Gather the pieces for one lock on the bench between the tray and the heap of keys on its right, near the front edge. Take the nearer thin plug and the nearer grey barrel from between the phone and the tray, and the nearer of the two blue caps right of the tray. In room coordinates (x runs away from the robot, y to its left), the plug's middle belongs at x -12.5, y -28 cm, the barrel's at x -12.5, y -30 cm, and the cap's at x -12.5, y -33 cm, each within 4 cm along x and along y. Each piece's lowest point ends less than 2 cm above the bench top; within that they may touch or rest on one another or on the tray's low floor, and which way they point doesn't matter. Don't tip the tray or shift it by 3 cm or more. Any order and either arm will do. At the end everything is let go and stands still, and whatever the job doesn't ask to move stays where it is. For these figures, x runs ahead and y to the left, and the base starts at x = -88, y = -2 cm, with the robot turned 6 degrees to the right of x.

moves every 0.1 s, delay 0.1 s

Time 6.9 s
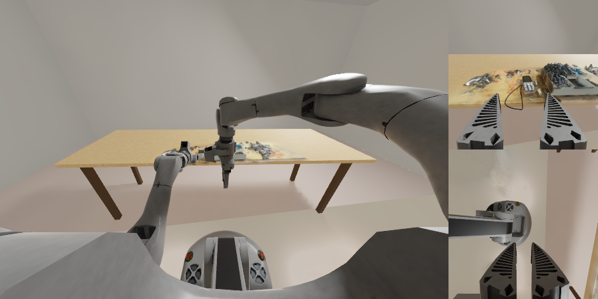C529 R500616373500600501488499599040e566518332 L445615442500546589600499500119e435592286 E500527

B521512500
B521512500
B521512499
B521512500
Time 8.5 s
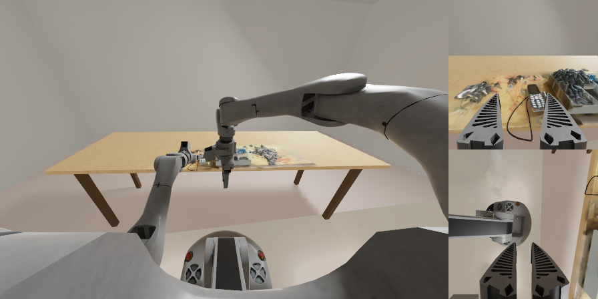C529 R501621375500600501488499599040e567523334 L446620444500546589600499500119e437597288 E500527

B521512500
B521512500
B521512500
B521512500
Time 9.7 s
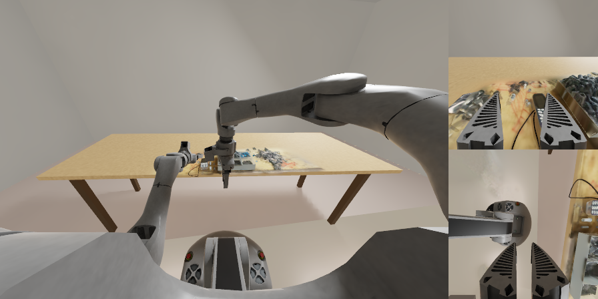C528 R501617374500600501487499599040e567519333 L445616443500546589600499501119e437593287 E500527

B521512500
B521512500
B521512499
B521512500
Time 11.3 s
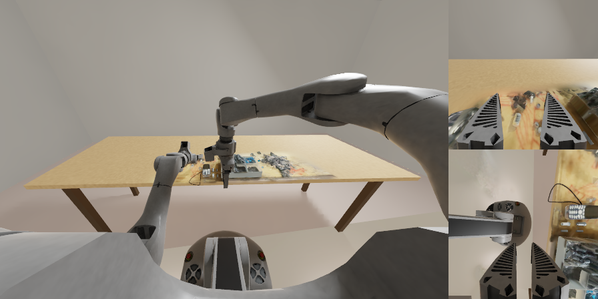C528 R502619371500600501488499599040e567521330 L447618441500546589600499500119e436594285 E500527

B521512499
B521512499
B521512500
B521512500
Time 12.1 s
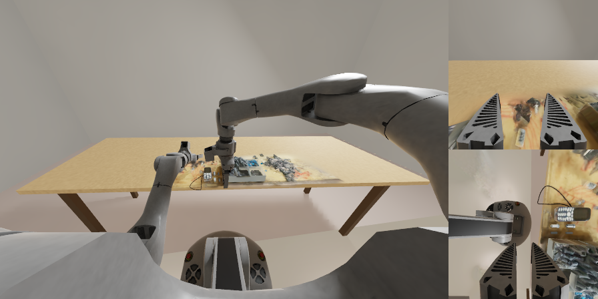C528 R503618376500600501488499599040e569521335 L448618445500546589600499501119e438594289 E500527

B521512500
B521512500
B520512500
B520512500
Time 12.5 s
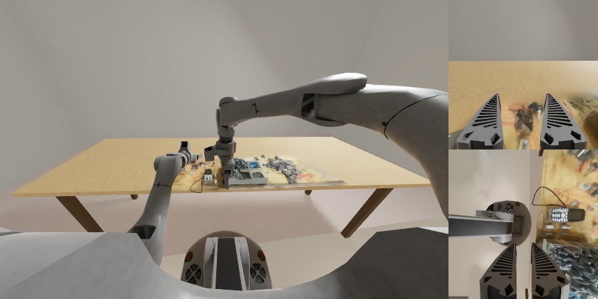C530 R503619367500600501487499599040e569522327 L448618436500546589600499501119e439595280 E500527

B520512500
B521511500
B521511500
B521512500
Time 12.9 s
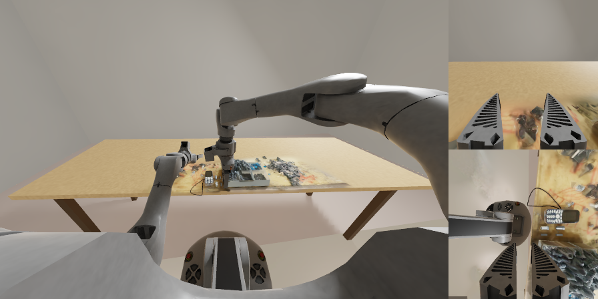C528 R503615370500600501487499599040e569518330 L447615439500546589600499501119e438591283 E500527

B521512500
B521512500
B521512500
B521512500
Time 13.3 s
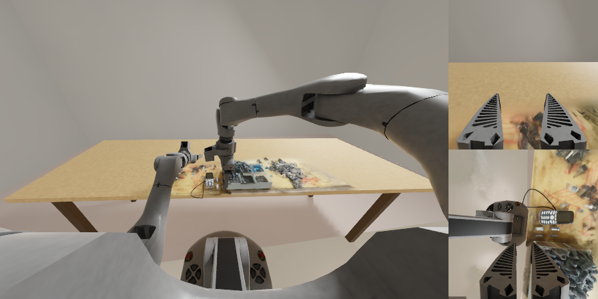C529 R503619372500600501487499599040e569522332 L447619441499546589600499501119e439595285 E500527

B521512500
B521512500
B521512500
B521512500
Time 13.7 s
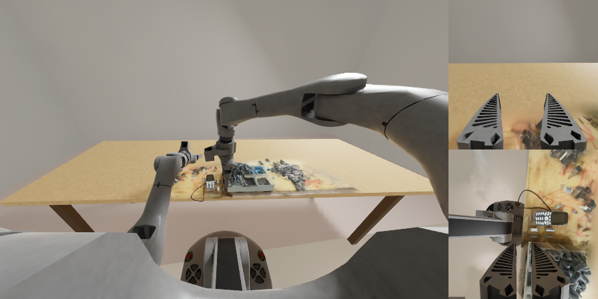C529 R503619371500600501487499599040e569521330 L447618440500546589600499501119e438595284 E500527

B521512500
B521512500
B520512500
B520512500
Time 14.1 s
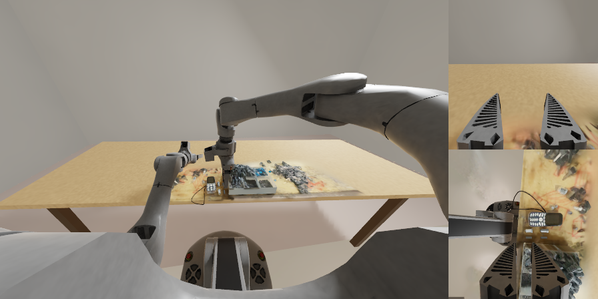C529 R504617371500600501488499599040e570520330 L449617441500546589600499500119e439593285 E500527

B520512500
B516510500
B511509499
B507508500
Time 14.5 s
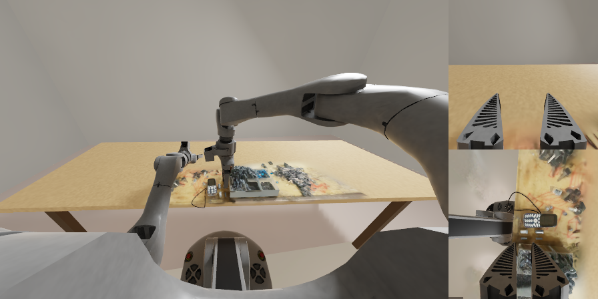C528 R504616369500600501487499599040e570518328 L448615438500546589600499501119e440592282 E500527

B504507500
B503506500
B502506500
B501506500
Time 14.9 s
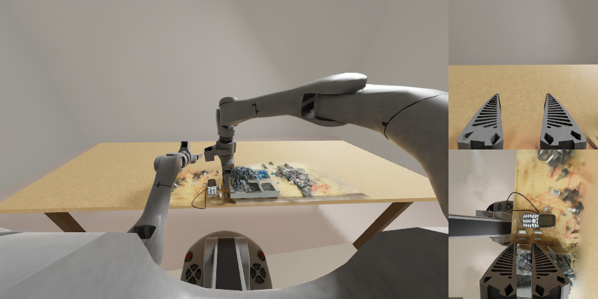C529 R505623372500600501486499599040e571526332 L449623440499546589600499502119e442599284 E500527

B501506500
R492509498 B501506500
R484518495 B501506500
R484527493499500499500 B501506500
R488530494 B501506500
R494525497 B501506500
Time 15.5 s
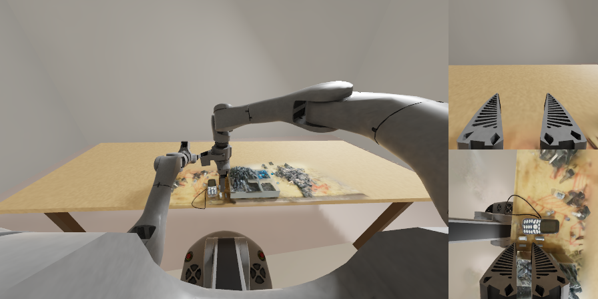C529 R501630370500600501486499599040e567530332 L449623440499546589600499502119e442599284 E500527

R498520497 B501506500
R499511499e498501500 B501506499
R500505499e499497500 B501506500
R498499501 B501506500
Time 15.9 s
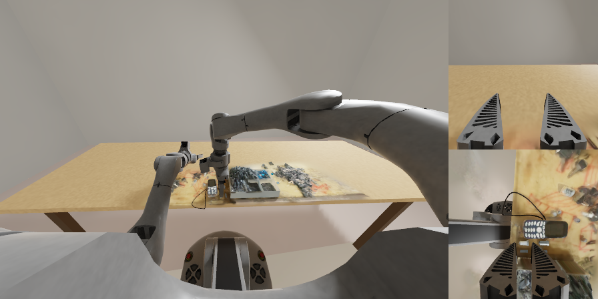C529 R500637370501600500486500599040e565534331 L449623440499546589600499502119e442599284 E500527

B501506500
B501506500
B501506500
B501506499
R500502499 B501506500
R500505499 B501506500
R500506498499500501500 B501506500
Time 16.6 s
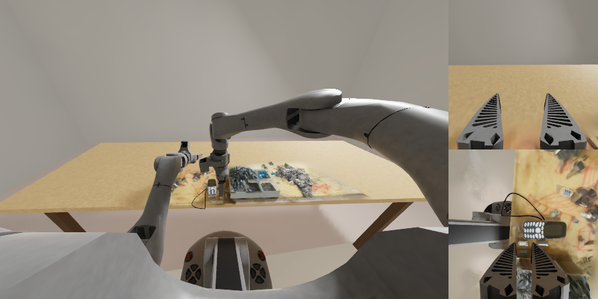C529 R500637370500600501486499599040e565534331 L449623440499546589600499502119e442599284 E500527

R500507497 B501506500
R501508497 B501506500
R501506497 B501506500
R501506498 B501506500
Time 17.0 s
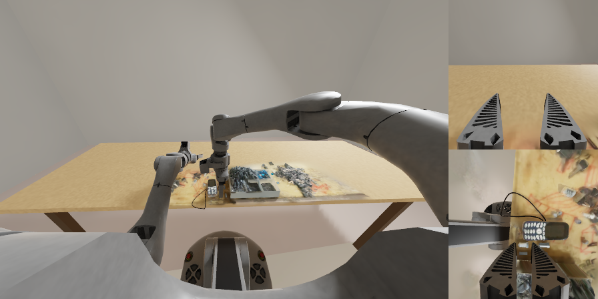C529 R499639370500600500486500599040e565535331 L449623440499546589600499502119e442599284 E500527

R501507498 B501506500
R501506498e500498500 B501506500
R501505499e499496500 B501505500
R499501502 B501505500
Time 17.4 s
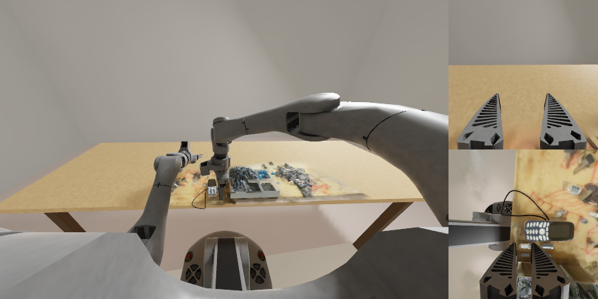C529 R500642369500600499486501599040e565536331 L449623440499546589600499502119e442599284 E500527

R499502501 B501505499
R500503500 B501505500
R501504499 B501506500
R501505498 B501505500
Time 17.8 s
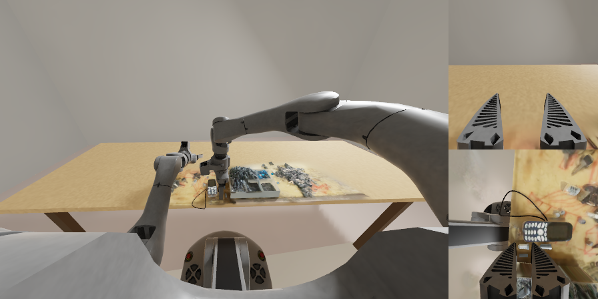C529 R499642370500600500486500599040e565535331 L449623440499546589600499502119e442599284 E500527

R500505498 B501505500
R500505498 B501505500
R501505499 B501505500
R501505499 B501505500
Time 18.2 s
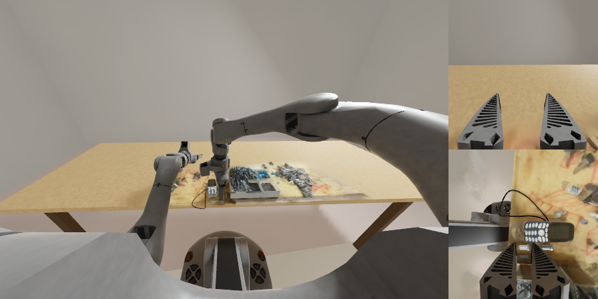C529 R499643369499600500486500599040e565536331 L449623440499546589600499502119e442599284 E500527

R501505499e499497500 B501505500
R500500500 B501505500
R500500500 B501505500
B501505500
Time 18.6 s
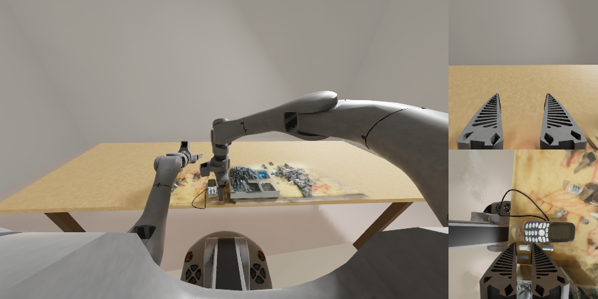C529 R499643370500600500486500599040e565535331 L449622440499546589600499502119e442599284 E500527

B501505500
B501505500
B501505500
R500501499500500500478 B501505500
R500501499500500500478 B501505500
R501501499500500500491 B501505500
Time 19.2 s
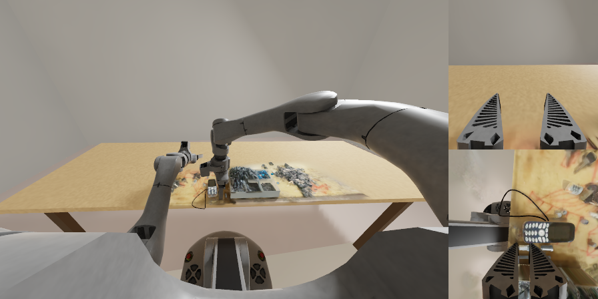C529 R499643370499600500486500599027e565535331 L449622440499546589600499502119e442599284 E500527

R501501500500501500492 B501505500
R500501500500501500492 B501505500
R501501499500500500492 B501505499
R501497499 B501505500
R501492500 B501505500
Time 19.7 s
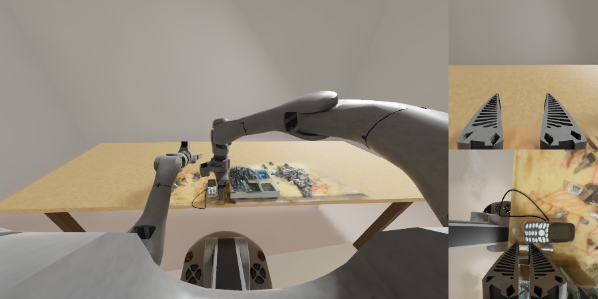C529 R499643370499600500486500599027e565534331 L449622440499546589600499502119e442599284 E500527

R501484500 B501505500
R501478500 B501505500
R500474501 B501505500
R500472502 B501505500
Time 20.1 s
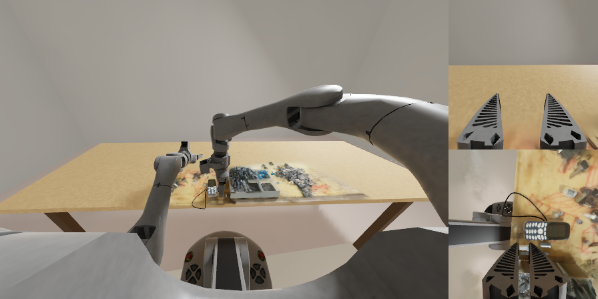C529 R500636369499600500486500599027e565530332 L449622440499546589600499502119e442599284 E500527

R500482502 B501505500
R501492501 B501505500
R501498499 B501505499
B501505500
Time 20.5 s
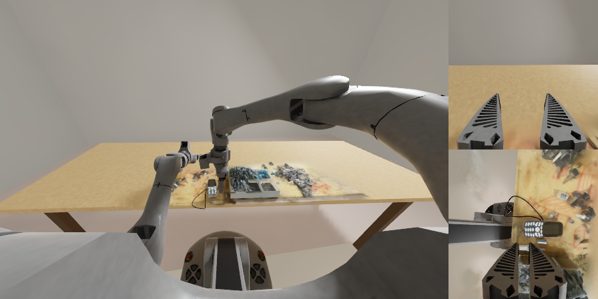C529 R500632370499600500486500599027e566527332 L449622440499546589600499502119e442599284 E500527

B501505500
B501505500
R503487500 B501505500
R506476500 B501505500
R525479503 B501505500
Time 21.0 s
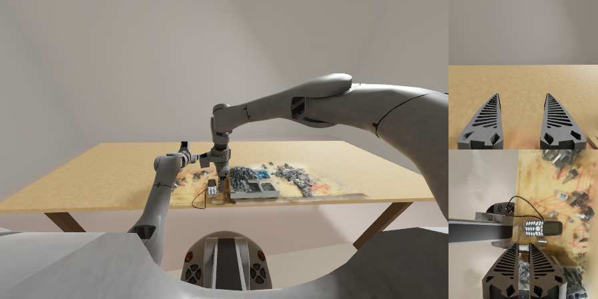C529 R501627369499600500486500599027e570525331 L449622440499546589600499502119e442599284 E500527

R542487504 B501505500
R557495505 B501505500
R563497507 B501505500
R566498507 B501505499
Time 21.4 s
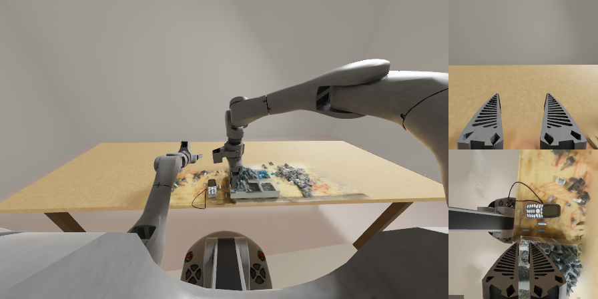C529 R521625371500600500486500599027e585519329 L449622440499546589600499502119e442599284 E500527

R566498506 B501505500
R565498505 B501506500
R564498505 B501505500
R564498506 B501505500
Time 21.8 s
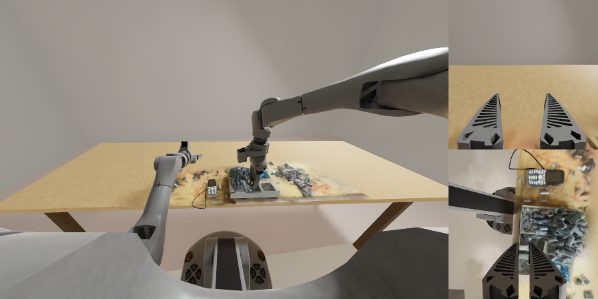C529 R548625373500600500486500599027e605516320 L449622440499546589600499502119e442599284 E500527

R564497506500501500490 B501505500
R563497505 B501505500
R563498506e530506471 B501505500
R558498506 B501505500
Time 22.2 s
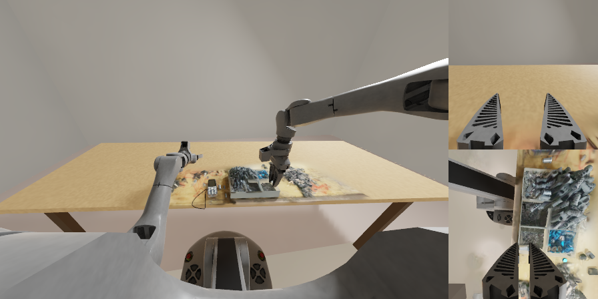C529 R574624376501600500486501599027e618517310 L449622440499546589600499502119e442599284 E500527

R554500504 B501505500
R543509504 B501505500
R534519503 B501505500
R519531500 B501505500
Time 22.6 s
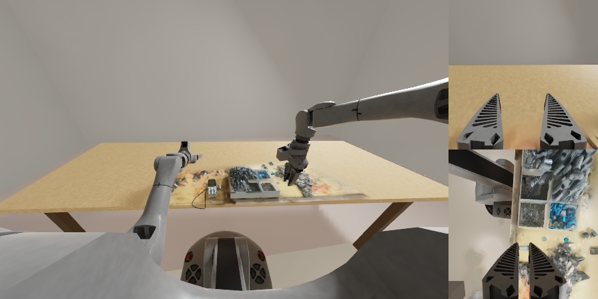C529 R591626378500600500487500599027e624519304 L449622440499546589600499502119e442599284 E500527

R507538499e498509505 B501505500
R502535498e496507507 B501505500
R500527499 B501505500
R500521498 B501505500
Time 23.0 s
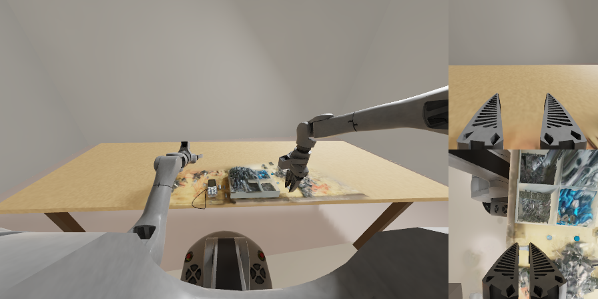C529 R594639378500600500487500599027e624523304 L449622440499546589600499502119e442599284 E500527

R500516497 B501505500
R500509499500500500514 B501505500
R500505499500500500513 B501505500
R500503499500500500509 B501505500
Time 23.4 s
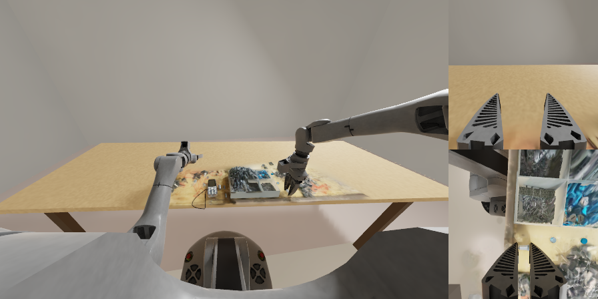C529 R594643378500600500487500599037e623525305 L449622440499546589600499502119e442599284 E500527

R500502499 B501505500
R500502499 B501505500
R500502499 B501505500
B501505499
B501505500
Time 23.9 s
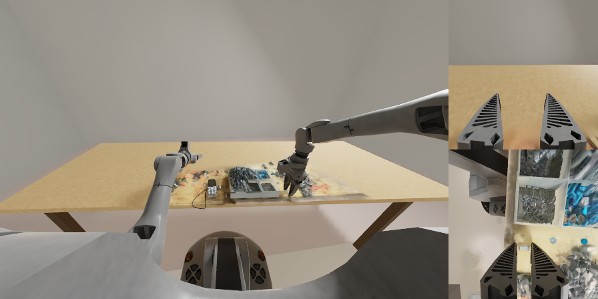C529 R594643378500600500487500599038e623524305 L449622440499546589600499502119e442599284 E500527

B501505500
R500488500499500500495 B501505500
R500476500499500500495 B501505500
R499461503 B501505500
R499454503 B501505500
R484463503 B501505500
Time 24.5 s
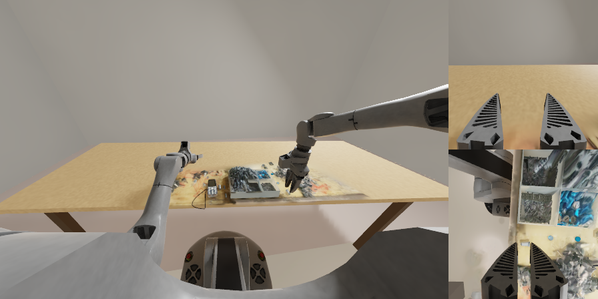C529 R593631377500600498487502599033e623520305 L449622440499546589600499502119e442599284 E500527

R470475502 B501505500
R451486500 B501505500
R441493499 B501505500
R437499498 B501505500
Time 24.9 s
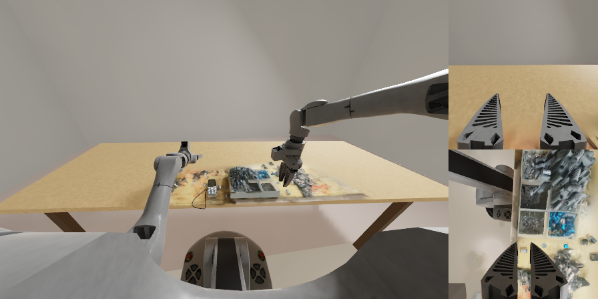C529 R576624376499600500488500599033e618516309 L449622440499546589600499502119e442599284 E500527

R438501496 B501505500
R438502496 B501505500
R437502496 B501505500
R437502495 B501505500
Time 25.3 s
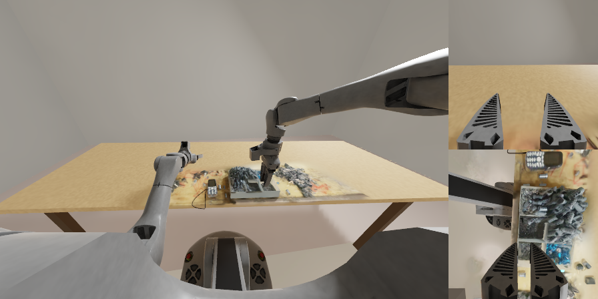C529 R550624374500600499488501599033e605515319 L449622440499546589600499502119e442599284 E500527

R437501496 B501505500
R438501497 B501505500
R437502497 B501505499
R442503497 B501505500
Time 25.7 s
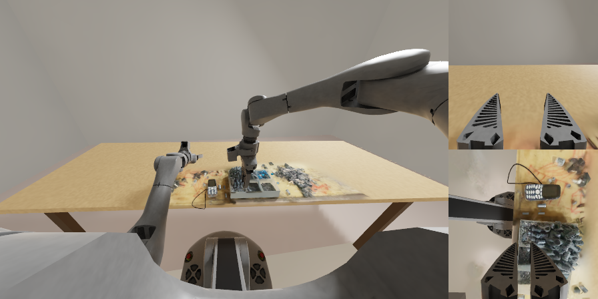C529 R524624372500600499488501599033e588518328 L449622440499546589600499502119e442599284 E500527

R447503496 B501505500
R460513497 B501505500
R471524498 B501505500
R485530498 B501505500
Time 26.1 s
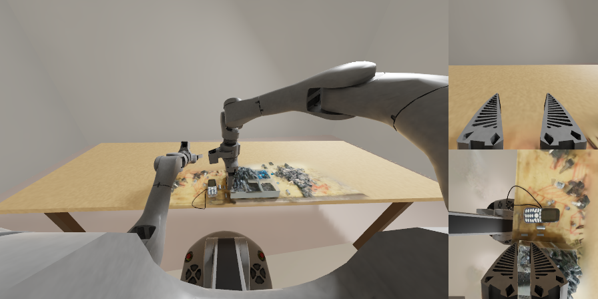C529 R508629370500600500487500599033e574523331 L449622440499546589600499502119e442599284 E500527

R494530499 B501505500
R498523500 B501505499
R499518501 B501505500
R498509502 B501505500
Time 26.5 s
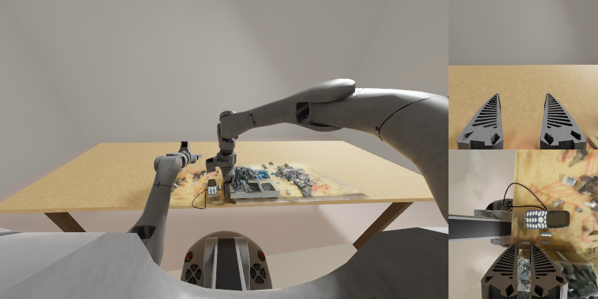C529 R507638370500600499488501599033e571529332 L449622440499546589600499502119e442599284 E500527

R498503502 B501505500
R498500503 B501505500
R499499503 B501505500
R499499503 B501505500
R499499502 B501505500
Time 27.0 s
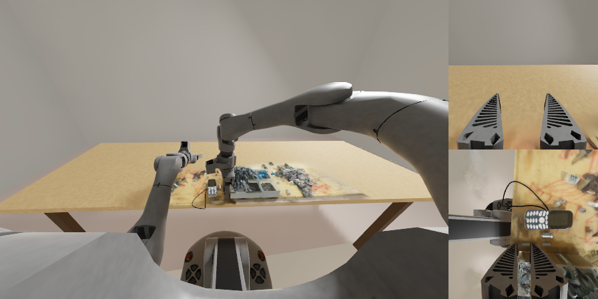C529 R507639370500600499487501599033e571530332 L449622440499546589600499502119e442599284 E500527

B501505500
B501505500
R500502502501500501500 B501505500
R501505503 B501505500
R500506500 B501505500
R500505500 B501505500
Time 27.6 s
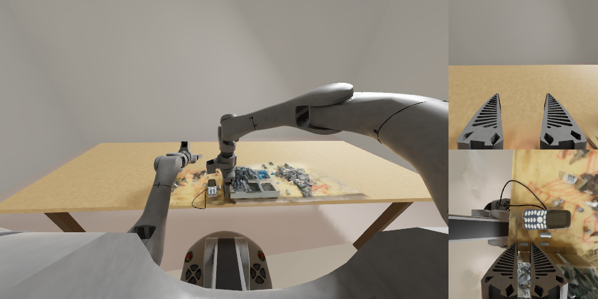C529 R507640371499600500487500599033e571531332 L449622440499546589600499502119e442599284 E500527

R501506500 B501505500
R501507500 B501505500
R501506499 B501505500
R500505499 B501505500
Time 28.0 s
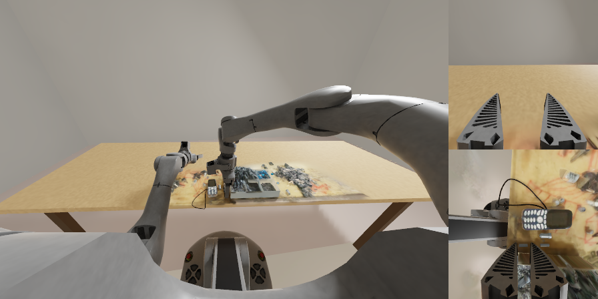C529 R507642371499600500487500599033e571532332 L449622440499546589600499502119e442599284 E500527

R500505499 B501505500
R500505499 B501505499
R500504499 B501505499
R500504499 B501505500
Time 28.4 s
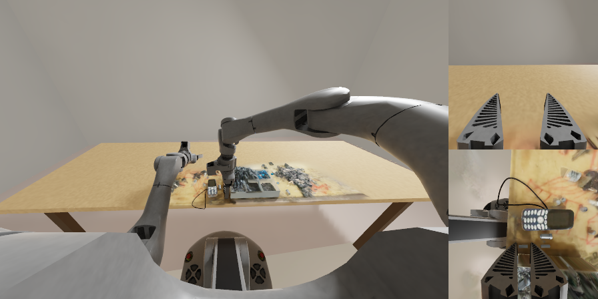C529 R507643371499600500487500599033e571533332 L449622440499546589600499502119e442599284 E500527

R501504499 B501505500
R500500500 B501505500
B501505500
B501505500
B501505500
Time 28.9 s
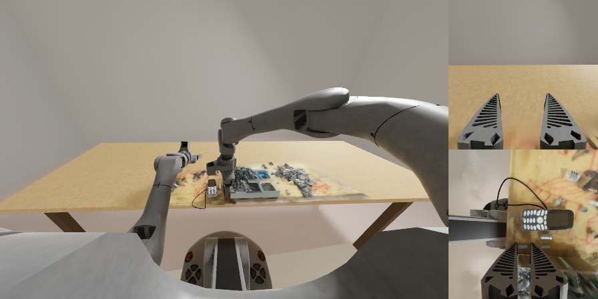C529 R507643372499600500487500599033e571533332 L449622440499546589600499502119e442599284 E500527

R501501499 B501505499
R501502499 B501505500
R500502499500500500480 B501505500
R500502499500500500480 B501505500
R501501500500500500492 B501505500
R501501499500500500492 B501505500
